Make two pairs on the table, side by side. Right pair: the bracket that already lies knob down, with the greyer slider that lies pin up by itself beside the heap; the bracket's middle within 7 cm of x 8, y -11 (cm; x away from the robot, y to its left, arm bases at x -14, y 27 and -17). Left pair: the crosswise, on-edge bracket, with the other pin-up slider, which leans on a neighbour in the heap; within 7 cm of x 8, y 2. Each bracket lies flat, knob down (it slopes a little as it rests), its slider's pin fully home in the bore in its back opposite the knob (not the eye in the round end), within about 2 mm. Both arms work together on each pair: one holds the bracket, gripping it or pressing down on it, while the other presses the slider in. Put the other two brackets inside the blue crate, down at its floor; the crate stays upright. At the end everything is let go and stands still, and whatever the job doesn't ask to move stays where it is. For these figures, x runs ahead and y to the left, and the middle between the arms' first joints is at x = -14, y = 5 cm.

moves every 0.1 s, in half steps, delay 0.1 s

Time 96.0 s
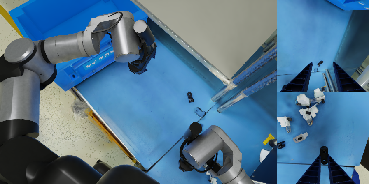C574 R551744252504598482441488420018e587666209 L515710340524596515551474582051e433650316

R493532478498530482490e492500517 L551542472491478489507
R498534482499528479490 L548544474492478491505
R496534486499520487490 L548544471490478492507
R498530489499512491490 L546542472490478492505
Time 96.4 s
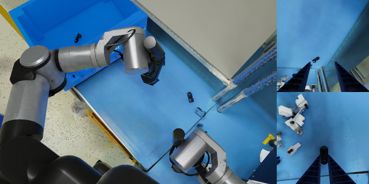C574 R551751248515596478421498438018e584668212 L527720334530594514532477592061e440658313

R501518494500506496518e500492512 L549540473490478492507
R498506497498500501519e507480515 L549542473488476493505
R503500498500498500514 L549542473488476493500e539542472
L549540476488476493500e540540470
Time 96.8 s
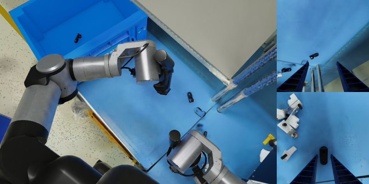C574 R550754247516596477419500441034e584668214 L538728328533594512514482597068e448665309

R500480500 L550538475486474493500
R500460500e514468515 L551538476487472494500
R500470504e514466517 L529524486492484498500
R519482507 L524520489494488499500
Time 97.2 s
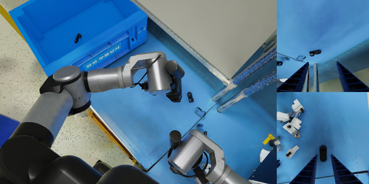C574 R550749247516596477419500441035e586664215 L548736323535593510496491599068e456672303

R531484504 L530522490493484497500
R532482508 L534522483491486497500
R516488506 L517514494494492499500
R513492506e510474508 L513512499497494499500
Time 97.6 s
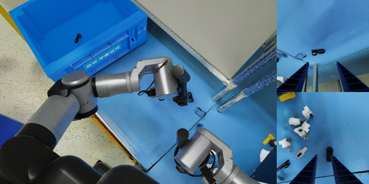C574 R556746247517596477419500441035e589660214 L554740321536593508486496599068e461673300

R515490505e511470510 L516514499499494498500
R519490504 L516512495499494498500
R513494501 L511512498497494499500
R510496501 L511508498
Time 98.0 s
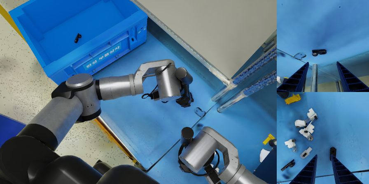C574 R558744248517596477419500441035e590656215 L556742320536593509482498598068e464674299

R509496503 L509506499497496499500
R508494505 L509506496
R508494505e504482507 L509506499499496498500
R509496503e504480507 L509506499
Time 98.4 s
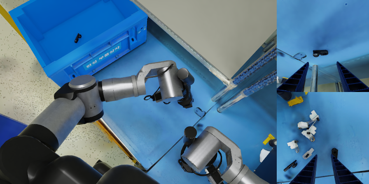C574 R560743248516596477419500441035e591654214 L558744319537593508480500598068e466674297

R508498502 L504504500
hold
hold
hold
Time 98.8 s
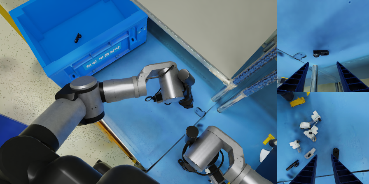C574 R561742249517596478419500441035e592652215 L559745319537593508479500598068e467675296

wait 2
L507514496
L512528492
L513534494
L513534501
L509528503
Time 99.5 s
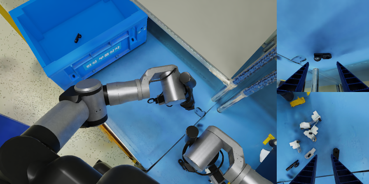C574 R561742249517596477419500441035e592652215 L561750318537592508479500598068e470675294

L507522500
L503512501498500501460
L501504497498500501460e503492505
L500500500500500500460
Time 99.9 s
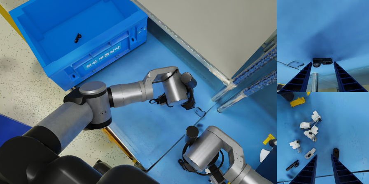C574 R561742249517596477419500441035e592652215 L563754318537593508479500598050e473674293

L498500504500502500460
L499498503500500500460
L499498503500498500460
L493482504
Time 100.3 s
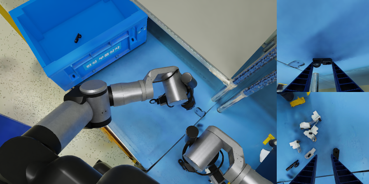C574 R561742249517596477419500441035e592652215 L563754319537593508479500598046e473674294

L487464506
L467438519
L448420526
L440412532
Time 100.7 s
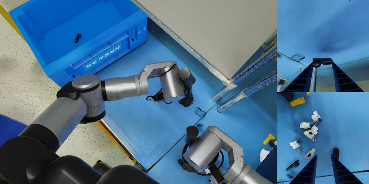C574 R561742249517596477419500441035e592652215 L557745321536593508478500598046e467672298

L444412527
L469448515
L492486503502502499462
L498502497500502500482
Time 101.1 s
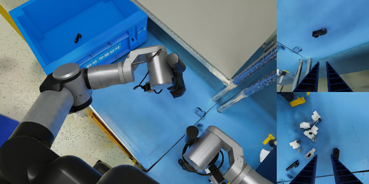C574 R561742249517596477419500441035e592652215 L549731326537593508479500598010e456669305

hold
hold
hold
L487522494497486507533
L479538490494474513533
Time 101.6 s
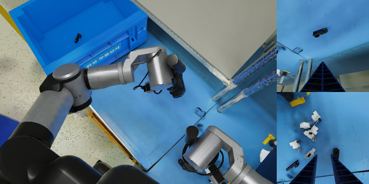C574 R561742249517596477419500441035e592652215 L548732326536593509477500597005e457670305

L486530485495484510523
L485522491497484509538
L479522490496480512534
L483520485495484510520
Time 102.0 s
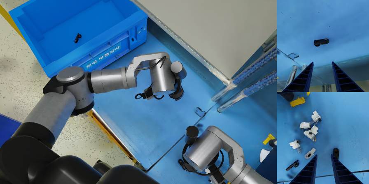C574 R561742249517596477419500441035e592652215 L544738324527596511462500592055e459671303

L490518492497488509506
L494518494497490507500
L495514496498492504500
L493512497498494504500
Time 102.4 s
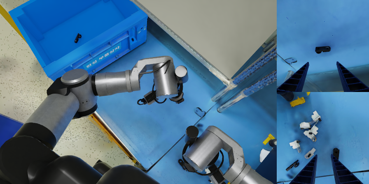C574 R561742249517596477419500441035e592652215 L542741323521597510454501589068e461672301

L494512494499496506500
L497512495500496504500
L498510497499494503500
L498508497
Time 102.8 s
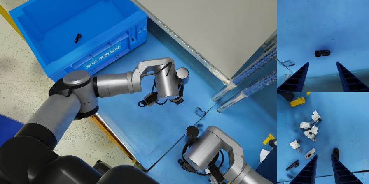C574 R561742249517596477419500441035e592652215 L541744322518598510451500587068e462673301

L498506497
L501504497
L501502497
hold
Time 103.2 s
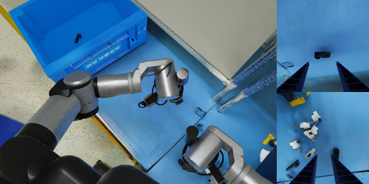C574 R561742249517596477419500441035e592652215 L540745322517598510449500586068e462673300

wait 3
L504516500500498500500
L508530502
L506538501
L503536505
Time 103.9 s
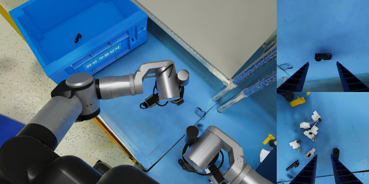C574 R561743249517596477419500441035e592652215 L542749322517598510448500586068e464674299

L502530503
L502524503
L503514501498500501460
L500504500500500500460
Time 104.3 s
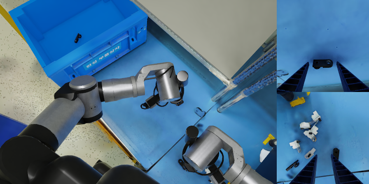C574 R561743249517596477419500441035e592652215 L542754323517598510448500586061e466675297

L502498499500500500460
L500500500500500500460
L499500503500500500460
L501500502500500500460
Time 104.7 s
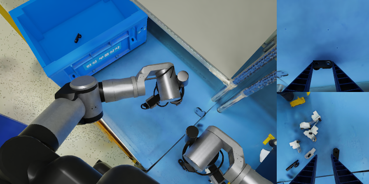C574 R561743249517596477419500441035e592652215 L542755323516598510448500586045e466675297

L495482503
L490462507
L468436521
L450420530
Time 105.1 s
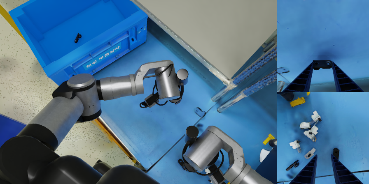C574 R561743249517596477419500441035e592652215 L540749324516598510448500586045e463673299

L443412537
L445412533
L470448520
L494484506
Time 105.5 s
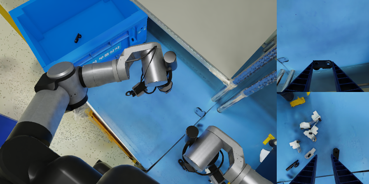C574 R561743249517596477419500441035e592652215 L529733330516598510448500586045e452669306

hold
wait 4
L479480509500514504490
L461458518502528511490
L454446532504530509490
